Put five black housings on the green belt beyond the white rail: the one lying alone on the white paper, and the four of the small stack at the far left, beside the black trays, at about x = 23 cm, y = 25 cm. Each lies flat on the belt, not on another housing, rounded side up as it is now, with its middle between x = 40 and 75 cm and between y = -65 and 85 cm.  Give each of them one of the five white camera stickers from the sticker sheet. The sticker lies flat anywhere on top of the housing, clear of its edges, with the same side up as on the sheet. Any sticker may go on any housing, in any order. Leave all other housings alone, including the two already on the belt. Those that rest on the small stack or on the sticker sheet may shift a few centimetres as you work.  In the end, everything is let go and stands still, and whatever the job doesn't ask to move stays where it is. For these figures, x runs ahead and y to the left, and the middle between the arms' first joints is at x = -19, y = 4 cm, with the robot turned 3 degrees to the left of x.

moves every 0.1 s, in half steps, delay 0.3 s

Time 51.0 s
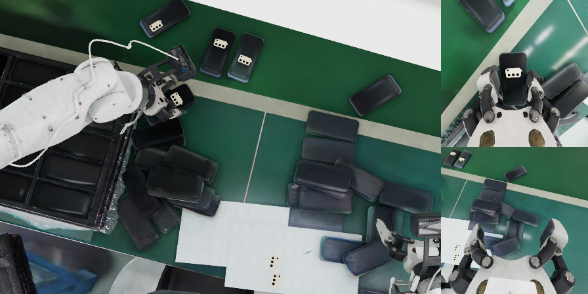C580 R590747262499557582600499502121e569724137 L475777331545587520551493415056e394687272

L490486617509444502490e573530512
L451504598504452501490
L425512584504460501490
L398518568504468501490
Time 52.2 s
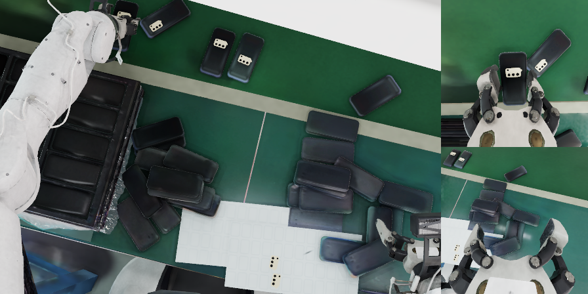C580 R590747262499557582600499502121e569724137 L442780379513582555597502475056e413696276

L496510499500498500511
L501500502500500500507
hold
hold
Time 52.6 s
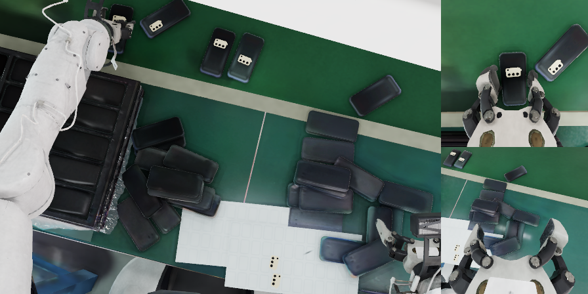C580 R590747262499557582600499502121e569724137 L439786380513580558597502476062e418700274

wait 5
L502478491
L502456483
L542450464500518500500
L583456447501532498500
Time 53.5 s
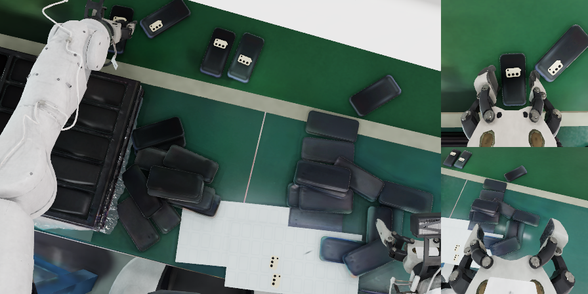C580 R590747262499557582600499502121e569724137 L439786380513580558597502476065e416699274

L607462434501538498500
L600464432500538500500
L600468426500538500500
L594472419500538500500e479500489
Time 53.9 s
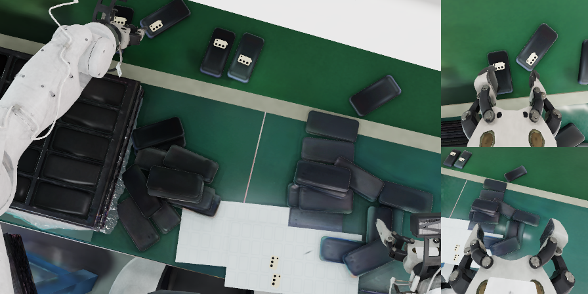C580 R590747262499557582600499502121e569724137 L449777372521579557593502463065e402694273

L585482405497538503500e478506487
L581488398497536503500
L570494390497536505495
L560502383496534507495
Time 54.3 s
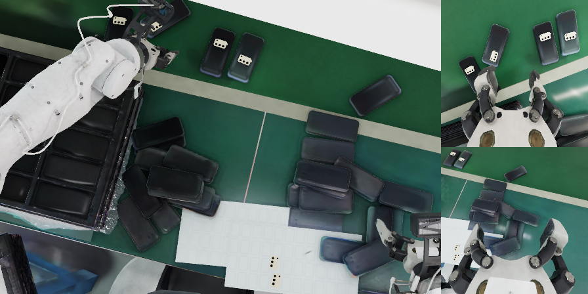C580 R590747262499557582600499502121e569724137 L469770357535580549579503439065e397692272

L552504383496532507493
L551506381496532507500
L549506379496532509494e498514494
L549506379496532509500e505518495
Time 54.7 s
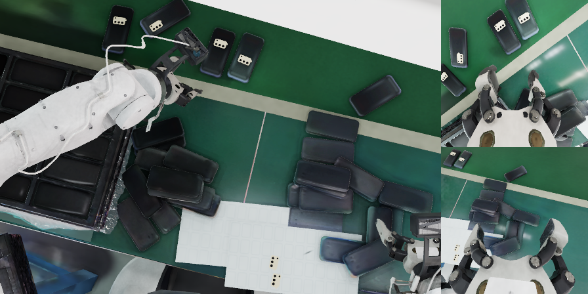C580 R590747262499557582600499502121e569724137 L483769335542582538561504421061e394692271

L556506376493532506495
L555506378494534508500
L552508377496534507494
L553506378496532507500
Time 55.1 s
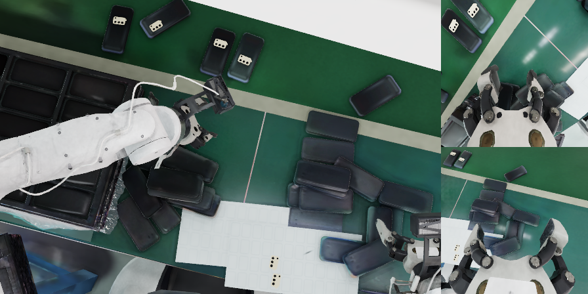C580 R590747262499557582600499502121e569724137 L493770311544586526542506409055e395693270

L550506377496532509494
L551504379496534507500e549530504
L551506379496532507495e556536500
L552508377494530508500
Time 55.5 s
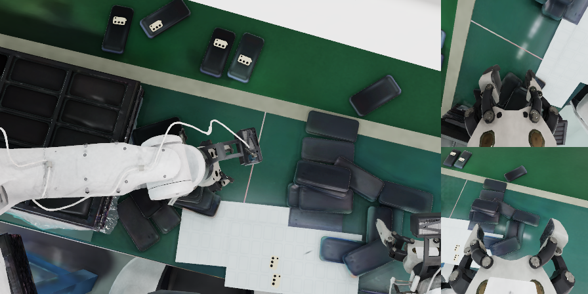C580 R590747262499557582600499502121e569724137 L504772286543589513519505402049e401696272

L554512376496530507494
L553518380496530507495
L550528392496524507494
L550536406500518506500
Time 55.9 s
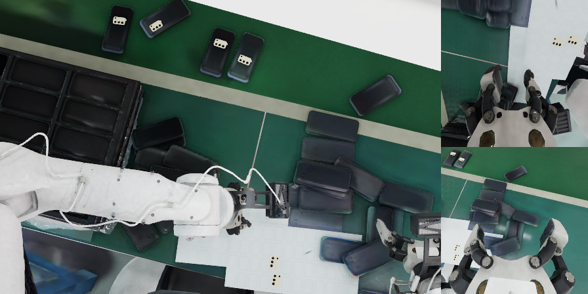C580 R590747262499557582600499502121e569724137 L515773263539592502497504400043e414701273

L535534429500512506500e561536473
L524526448499508504500e541530477
L512516474
L503506489
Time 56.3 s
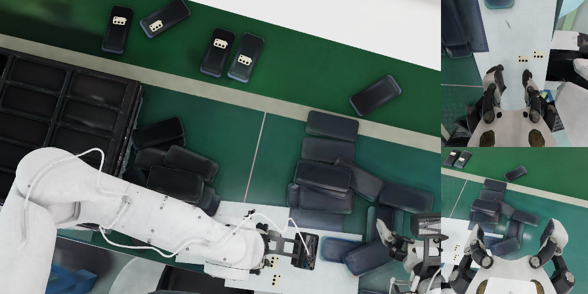C580 R590747262499557582600499502121e569724137 L525778242535594495481502402037e429706271

L498504499
L497502497
L497502497
L497502497
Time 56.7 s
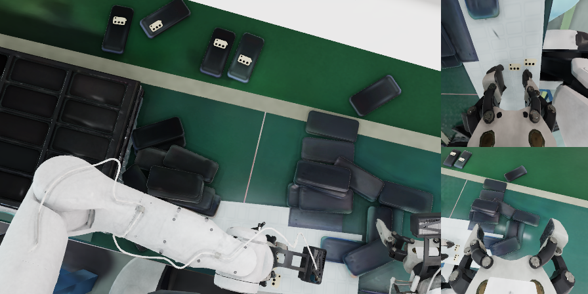C580 R590747262499557582600499502121e569724137 L528780238534594494478502402037e434709269

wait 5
L503514497500502500500
L507528494500506500500
L505530495
L503524497
L502516499
L502510499
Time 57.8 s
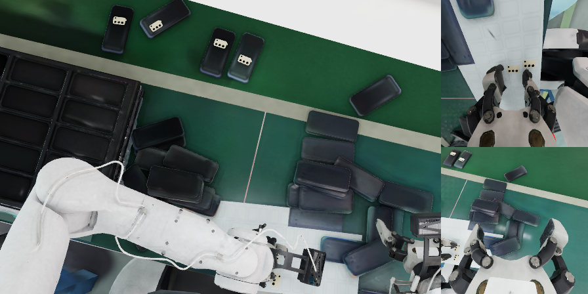C580 R590747262499557582600499502121e569724137 L528784237534594493476502403037e435710268

L502504499
L502502499
L502502499500500500484
L502502499500500500484
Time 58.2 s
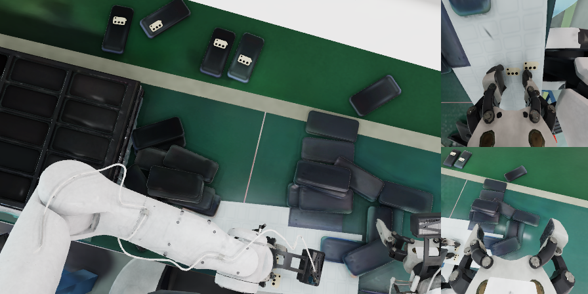C580 R590747262499557582600499502121e569724137 L528787237533594493476502403037e435711267

L501502498499500502489
L500502500499500502494
L498500499496500486494
L496498499493500473494
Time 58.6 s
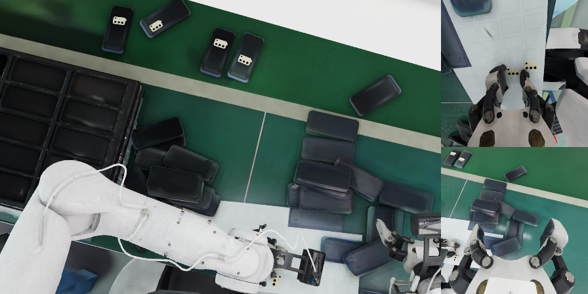C580 R590747262499557582600499502121e569724137 L528787237534594493476502403026e434711267

L489498499491500467504
L491496498491500465500
L489496497491500465500
L489496497491500467500e427516476
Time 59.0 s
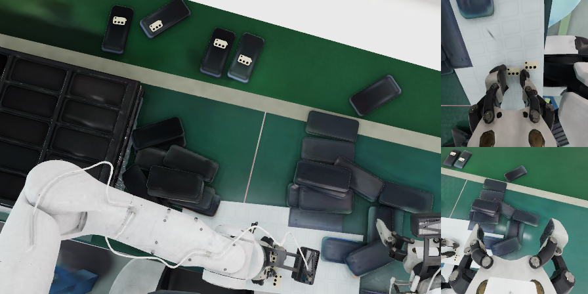C580 R590747262499557582600499502121e569724137 L529786237546588491476502403026e427712267

L491494496493500483500e456512481
L496492499
L494478502
L491464504
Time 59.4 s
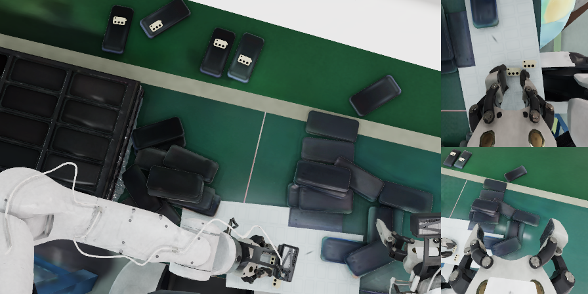C580 R590747262499557582600499502121e569724137 L527784237566574486476503403026e413714264

L495474505
L502488506
L501498504
L501498504
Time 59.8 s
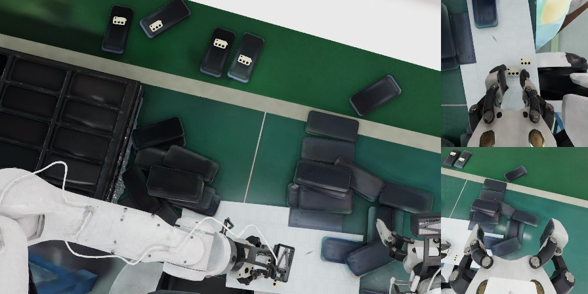C580 R590747262499557582600499502121e569724137 L525781236566574485476501403026e410714264

L501498504
L501498504
L501498504
hold
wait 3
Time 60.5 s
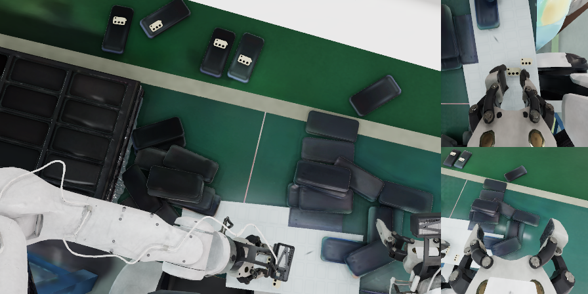C580 R590747262499557582600499502121e569724137 L525780237566574485476502403026e409713264

L486492516498496501500
L472484534499494502500
L452474560498490507500
L439468574496486507500
L428470589498482507500
L423474593496482509500
L422480595497484511500e438468483
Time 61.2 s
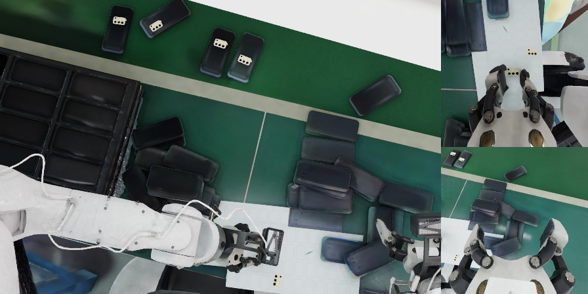C580 R590747262499557582600499502121e569724137 L518776245564575487482498402026e402708265

L422486597496484509500e443472480
L420496596494480510500
L417502601497480511500
L419500600497482511500
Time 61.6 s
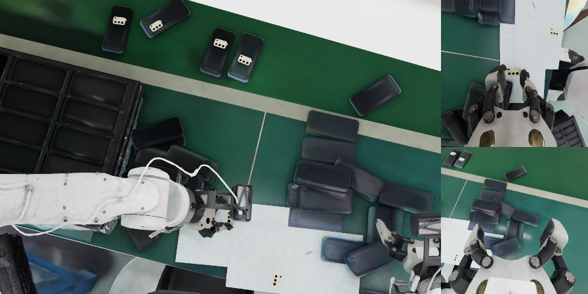C580 R590747262499557582600499502121e569724137 L502771264560579491494494400026e389700264

L418502598495482512500
L417504601496480509500e480488487
L417504601496480509500e485494490
L427504583494484510500
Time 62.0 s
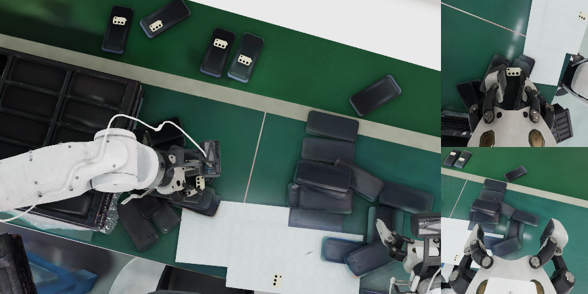C580 R590747262499557582600499502121e569724137 L486771283555583495507489401026e381694261

L440504570496486509500
L459502550500490506500
L471502532499494504500
L487500514
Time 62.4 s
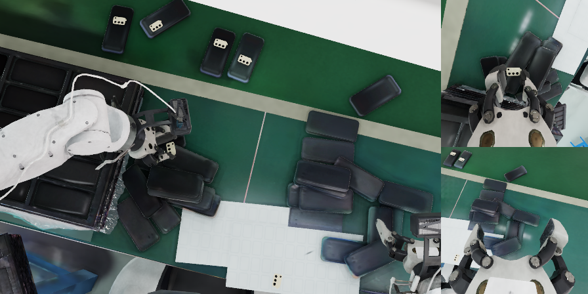C580 R590747262499557582600499502121e569724137 L470772301550586498520486403026e378691260

L496500507
hold
hold
hold
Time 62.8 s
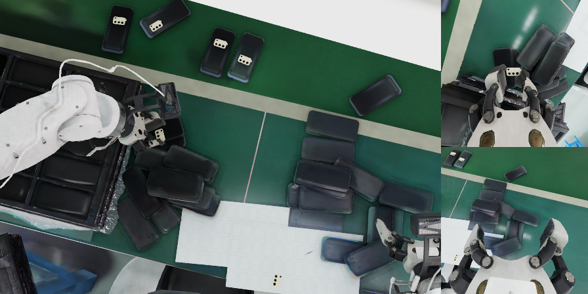C580 R590747262499557582600499502121e569724137 L466772307548588499524486404026e379691260

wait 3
L503516512495498503500
L504532524488498509500
L503542528485498512500
L504548530485496514500
L503540518492496508500
L502528501
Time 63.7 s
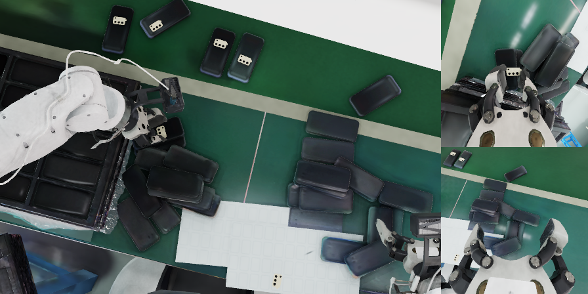C580 R590747262499557582600499502121e569724137 L466776310544589494525482405026e383693263

L497518497501500502514
L497510495501500502512
L499504496500500500522
L499504496500500500515
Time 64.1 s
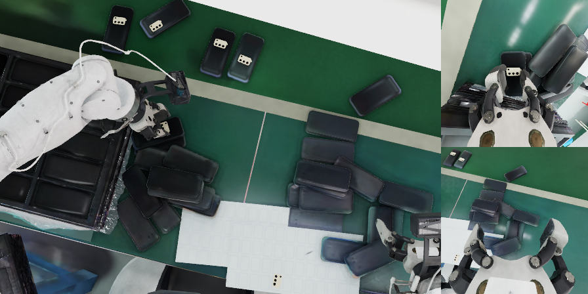C580 R590747262499557582600499502121e569724137 L467782313540591491528478406028e391696267

L498504499500500500523
L496504501499500498516
L496504501499500498509
L494504502
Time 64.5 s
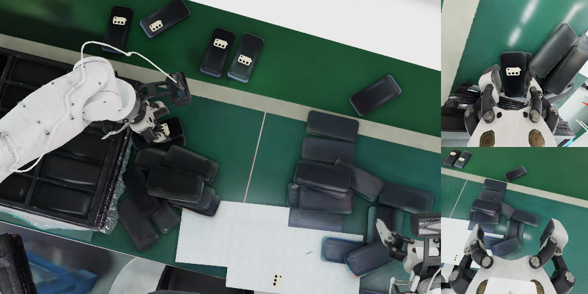C580 R590747262499557582600499502121e569724137 L467782313540591491528479406053e391696267

hold
hold
hold
hold
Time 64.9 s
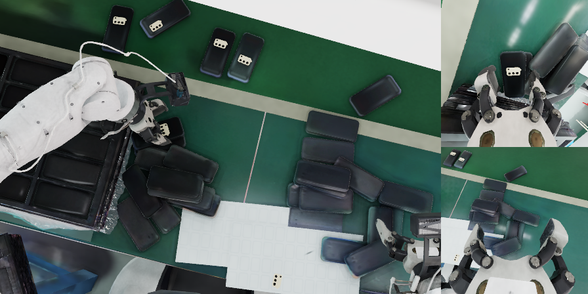C580 R590747262499557582600499502121e569724137 L467783313541591491527478406065e390696266

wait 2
L500508500506498500500
L501516498515494500500
L504516491508496500500
L503516487
L503508495500500500482
L503502495500500500482
L503502495498502501488
